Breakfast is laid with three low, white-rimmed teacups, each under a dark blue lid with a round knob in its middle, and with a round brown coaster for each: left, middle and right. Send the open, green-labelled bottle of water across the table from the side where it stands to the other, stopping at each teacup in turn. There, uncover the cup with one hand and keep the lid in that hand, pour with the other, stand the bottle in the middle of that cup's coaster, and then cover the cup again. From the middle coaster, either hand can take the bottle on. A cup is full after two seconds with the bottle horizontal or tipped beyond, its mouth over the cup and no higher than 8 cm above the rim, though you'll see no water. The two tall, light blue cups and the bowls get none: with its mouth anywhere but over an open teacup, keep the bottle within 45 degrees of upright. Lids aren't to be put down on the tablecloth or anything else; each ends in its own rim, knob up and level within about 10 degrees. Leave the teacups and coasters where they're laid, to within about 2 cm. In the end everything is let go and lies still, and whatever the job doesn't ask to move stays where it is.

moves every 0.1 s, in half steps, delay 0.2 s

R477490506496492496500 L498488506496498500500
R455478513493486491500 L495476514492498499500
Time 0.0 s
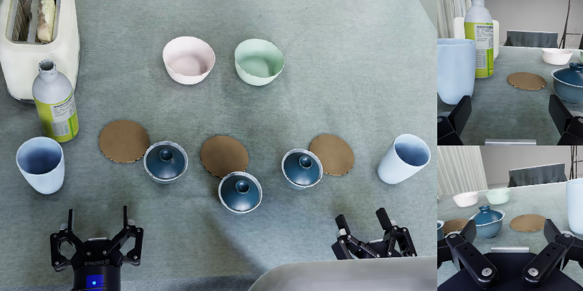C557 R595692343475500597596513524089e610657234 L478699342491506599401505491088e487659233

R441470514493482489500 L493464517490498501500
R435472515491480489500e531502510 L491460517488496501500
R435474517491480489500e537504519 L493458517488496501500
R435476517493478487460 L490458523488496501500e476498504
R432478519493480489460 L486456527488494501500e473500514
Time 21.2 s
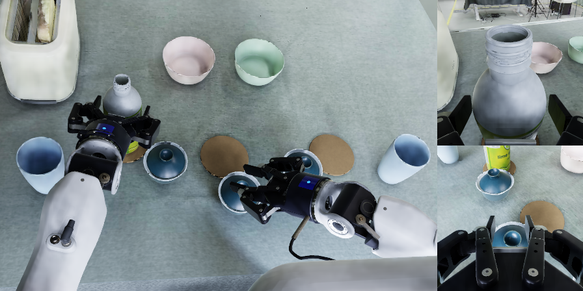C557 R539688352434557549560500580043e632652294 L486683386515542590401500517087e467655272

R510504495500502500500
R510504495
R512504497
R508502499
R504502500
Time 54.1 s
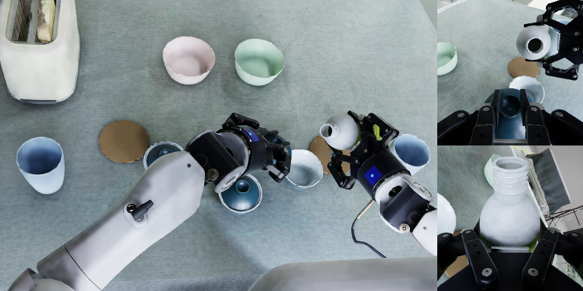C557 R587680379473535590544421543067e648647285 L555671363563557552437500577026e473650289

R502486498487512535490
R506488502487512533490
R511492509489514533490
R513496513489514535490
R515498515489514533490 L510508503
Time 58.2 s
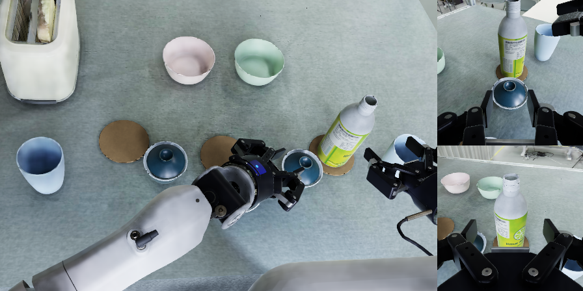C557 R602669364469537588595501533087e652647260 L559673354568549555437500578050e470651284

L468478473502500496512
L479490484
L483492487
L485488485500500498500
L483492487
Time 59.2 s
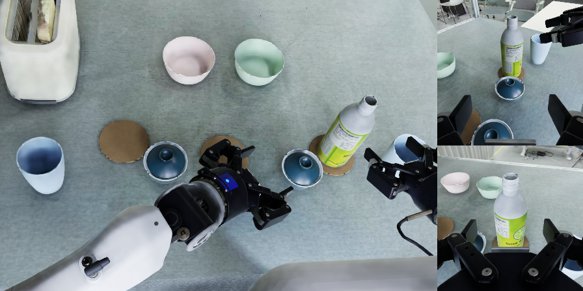C557 R602669364470537588595501532087e652647260 L549664345570543557437500578087e458649275

L492498493
L492498493
L496498496
hold
L500502496
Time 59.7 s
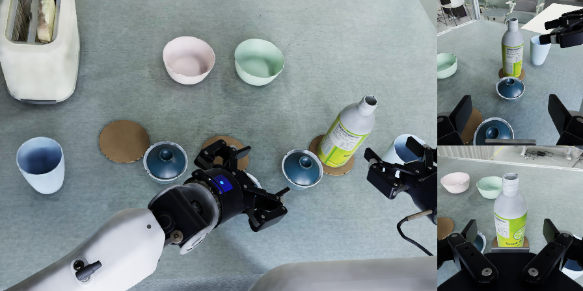C557 R602669364470537588595501532087e652647260 L547663344570542558437500577087e456648274

L500504498
L500504498
hold
hold
hold
hold
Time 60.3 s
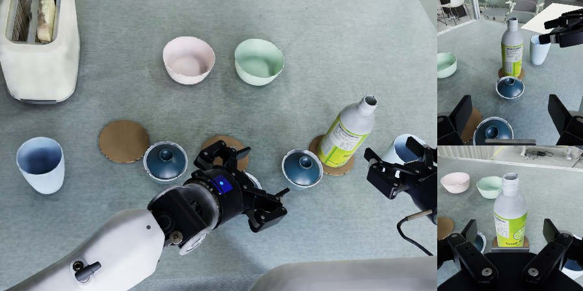C557 R602669364470537588595501532087e652647260 L547663344570542557437500577087e456648274

hold
hold
hold
hold
hold
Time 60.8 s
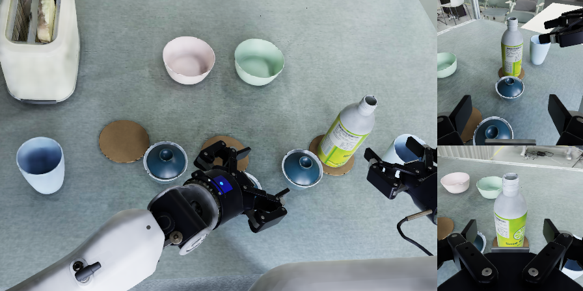C557 R602669364470537588595501532087e652647260 L547663344570542557437500577087e456648273

hold
hold
hold
hold
hold
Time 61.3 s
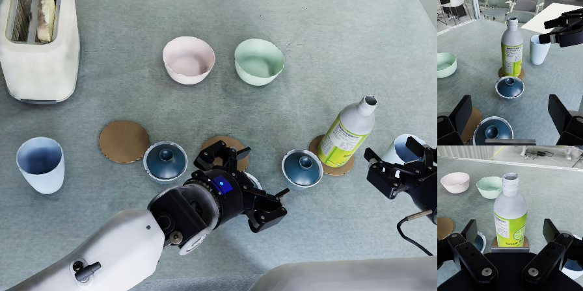C557 R602669364470537588595501532087e652647260 L547663344570542557437500577087e456648273

done
